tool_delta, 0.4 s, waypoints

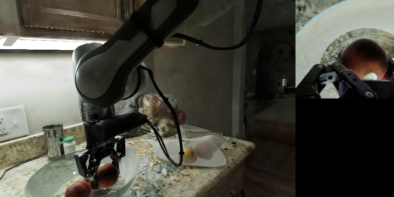R -130 287 447, 3 100 0, -64 1 -76, 66. Camera 367, -1 17 99, 100 6 0

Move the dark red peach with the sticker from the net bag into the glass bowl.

R495506524498498501499
